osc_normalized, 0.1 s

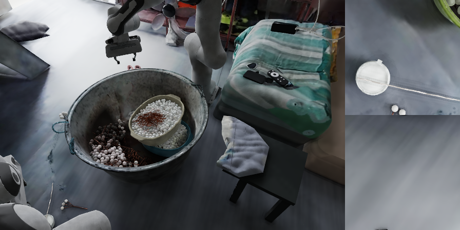R 424 -387 216, -28 27 -92, 73 68 -3, 76. L 308 432 216, -3 -3 -100, 83 -55 -1, 77. Camera -321 485 1065, 29 -57 -77, -89 -46 0

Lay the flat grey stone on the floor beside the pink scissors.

[-0.017, 0.037, 0.066, -0.021, -0.008, -0.009, -1.00, 0.000, 0.000, 0.000, 0.000, -0.005, 0.003, -1.00]
